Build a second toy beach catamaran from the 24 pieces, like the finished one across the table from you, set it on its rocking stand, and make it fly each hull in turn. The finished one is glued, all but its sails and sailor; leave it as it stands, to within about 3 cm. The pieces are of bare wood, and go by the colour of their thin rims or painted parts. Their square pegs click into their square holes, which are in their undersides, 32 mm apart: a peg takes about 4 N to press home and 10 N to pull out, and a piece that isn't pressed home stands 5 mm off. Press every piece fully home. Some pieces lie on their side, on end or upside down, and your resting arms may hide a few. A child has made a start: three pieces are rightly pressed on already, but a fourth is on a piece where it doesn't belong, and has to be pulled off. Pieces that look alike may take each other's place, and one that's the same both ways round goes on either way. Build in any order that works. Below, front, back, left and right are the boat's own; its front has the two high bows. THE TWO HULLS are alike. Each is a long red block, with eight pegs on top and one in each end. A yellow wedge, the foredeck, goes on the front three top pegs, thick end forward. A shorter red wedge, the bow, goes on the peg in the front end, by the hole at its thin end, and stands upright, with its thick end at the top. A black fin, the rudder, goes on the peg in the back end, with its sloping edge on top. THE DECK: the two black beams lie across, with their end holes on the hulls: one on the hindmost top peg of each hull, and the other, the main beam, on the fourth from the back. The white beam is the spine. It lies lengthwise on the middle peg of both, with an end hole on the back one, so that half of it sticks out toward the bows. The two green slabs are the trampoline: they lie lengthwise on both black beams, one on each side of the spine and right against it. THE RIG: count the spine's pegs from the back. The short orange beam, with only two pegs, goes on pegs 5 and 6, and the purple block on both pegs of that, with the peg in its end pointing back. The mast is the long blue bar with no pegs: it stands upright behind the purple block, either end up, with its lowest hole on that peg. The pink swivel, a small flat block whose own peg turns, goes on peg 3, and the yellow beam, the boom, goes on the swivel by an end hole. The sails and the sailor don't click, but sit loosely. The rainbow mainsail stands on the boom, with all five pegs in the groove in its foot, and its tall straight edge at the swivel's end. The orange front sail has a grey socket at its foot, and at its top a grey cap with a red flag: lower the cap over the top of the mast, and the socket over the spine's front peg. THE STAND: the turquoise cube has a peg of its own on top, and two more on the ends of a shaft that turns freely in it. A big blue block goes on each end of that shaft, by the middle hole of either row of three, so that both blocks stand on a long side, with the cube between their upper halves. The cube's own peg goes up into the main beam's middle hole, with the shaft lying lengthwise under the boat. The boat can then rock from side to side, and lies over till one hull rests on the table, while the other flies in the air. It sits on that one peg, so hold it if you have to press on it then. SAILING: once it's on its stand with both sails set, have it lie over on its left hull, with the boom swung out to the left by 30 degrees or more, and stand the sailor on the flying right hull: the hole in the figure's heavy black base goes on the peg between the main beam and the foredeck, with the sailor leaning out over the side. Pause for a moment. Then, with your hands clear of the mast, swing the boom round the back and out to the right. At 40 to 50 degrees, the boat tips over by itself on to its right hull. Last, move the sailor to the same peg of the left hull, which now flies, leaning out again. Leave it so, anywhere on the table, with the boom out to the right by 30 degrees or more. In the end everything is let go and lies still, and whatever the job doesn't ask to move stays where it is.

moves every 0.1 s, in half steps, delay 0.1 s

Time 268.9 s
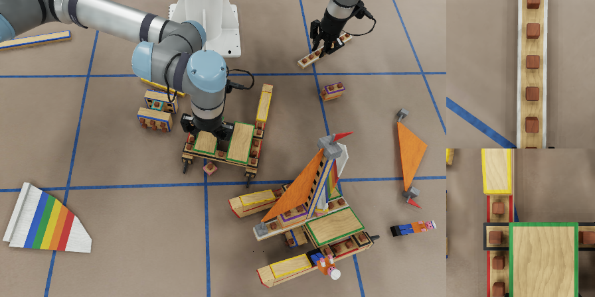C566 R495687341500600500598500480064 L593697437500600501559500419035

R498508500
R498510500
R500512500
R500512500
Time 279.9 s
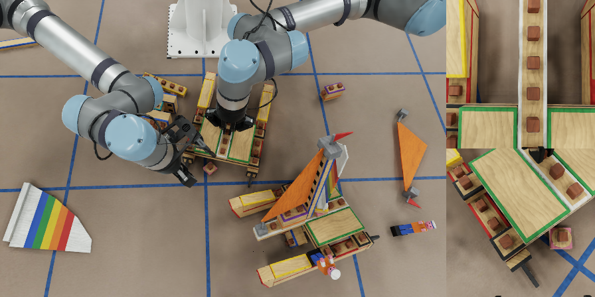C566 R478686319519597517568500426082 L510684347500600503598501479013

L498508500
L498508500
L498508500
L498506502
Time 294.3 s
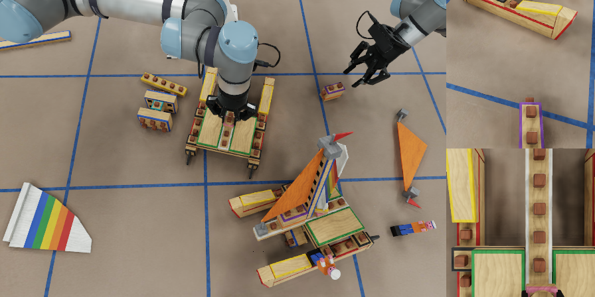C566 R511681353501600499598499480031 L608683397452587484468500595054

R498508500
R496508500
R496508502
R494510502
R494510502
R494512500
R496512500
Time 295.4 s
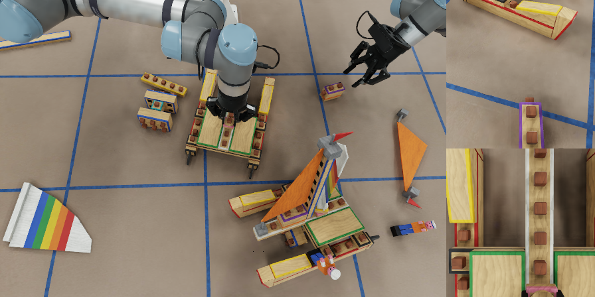C566 R511683353501600499598499480031 L608683397452587484468500595054

R500512500
R500510500
R500510500
R500510500
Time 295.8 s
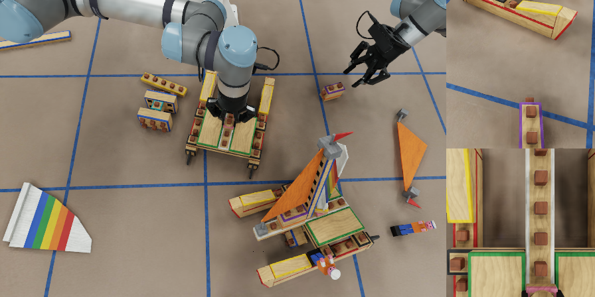C566 R511684353501600499598499480031 L608683397452587484468500595054

R500508500
R500508500
R500508500
R500500500
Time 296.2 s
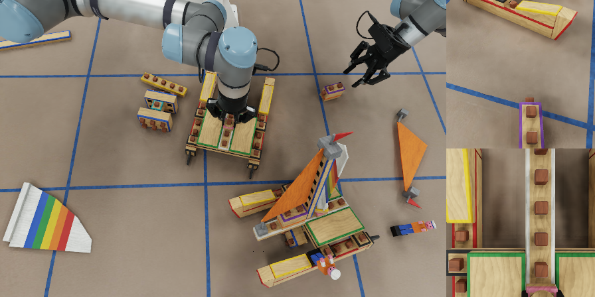C566 R511684353501600499598499480031 L608683397452587484468500595053

hold
R498498500
R498496500
R498496500
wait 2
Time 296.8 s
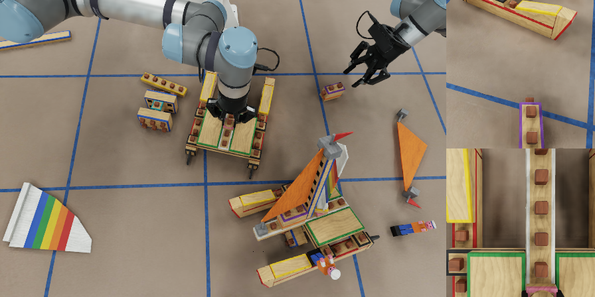C566 R511684353501600499598499480031 L608683397452587484468500595053

hold
R498498500
R498500500
R498502498
R498506498
R498508498
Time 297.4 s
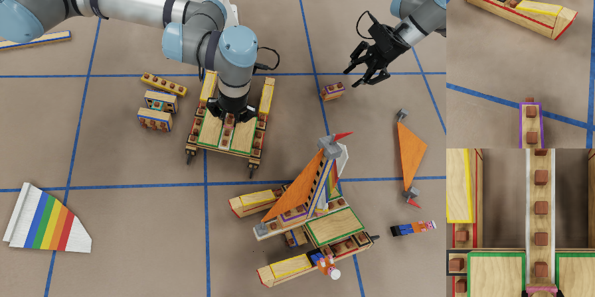C566 R511683354501600499598499480031 L608683397452587484468500595053

R498510498
R496512498
R496514498
R496512500
R496510500
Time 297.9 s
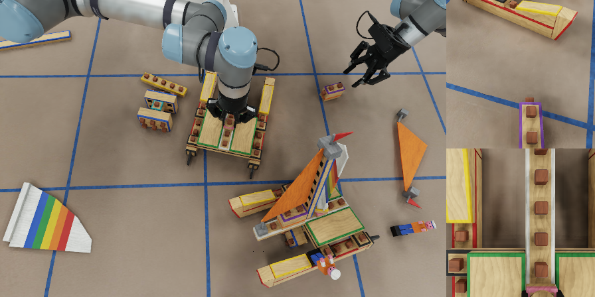C566 R511684353501600499598499480031 L608683397452587484468500595053

R496510500
R500500500
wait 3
R500500500500500500523 L490510498
R500500500500500500523 L480520495
R502500500500500500523 L466538492
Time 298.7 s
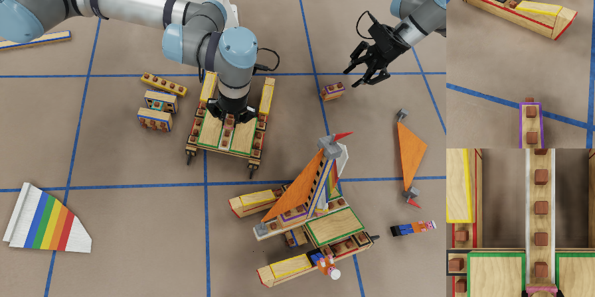C566 R511684353501600499598499480034 L607684397452587484468500595053

R502500500500500500523 L455552488
R500484500500500500517 L451562488
R498468500 L451566486
R490450506500504500500 L459560488
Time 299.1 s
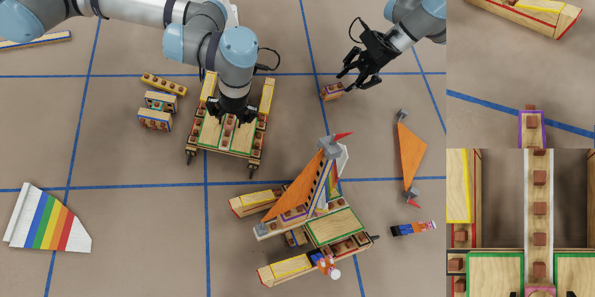C566 R511683353501600499598499480054 L602691395452587484468500595053

R486432509500510498500 L468550490
R452432534500532498500 L478534495
R419438556500554500500 L486522497
R378454586500584500500 L492512500
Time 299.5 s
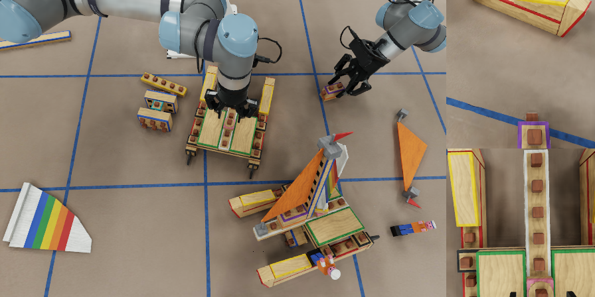C566 R507674356501600499595498469054 L599696395453587484468500595053

R346464611502604500500 L496506500
R326482628502620500500
R311492637502630500500
R305510641502634500500
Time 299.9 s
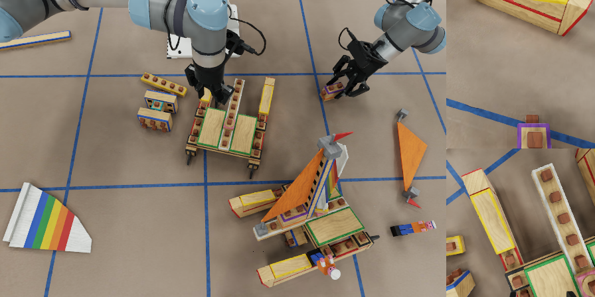C566 R487671371501600499570498429054 L599696394453587484468500595053

R303522642502636500500
R307540643502634500500
R309552639502632500500
R323560629502624500500
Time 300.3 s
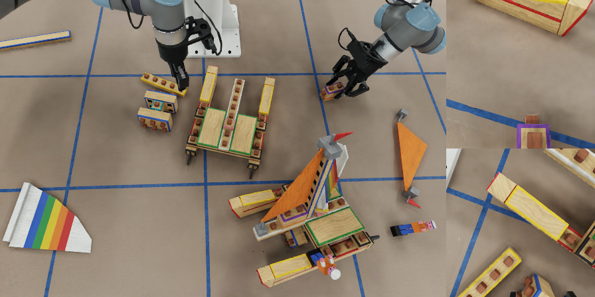C566 R464676387500600499521499402054 L598696395452587484468500595053

R336562620502614500500
R361556603500598500500
R382550588500584500500
R409538568500562500500
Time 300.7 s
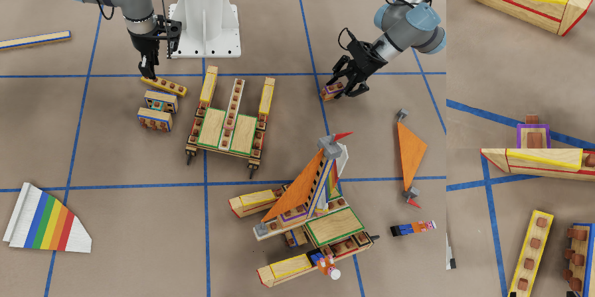C566 R447683400500600499478499403054 L598696395452587484468500595053

R431528551500546500500
R456518532500530500500
R473510521500518500500
R485504511500510500500
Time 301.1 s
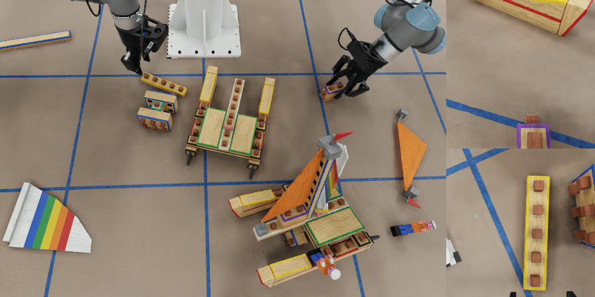C566 R441686405500600499464499407054 L598696395452587484468500595053

R492502506
R496500504
R496500504
hold
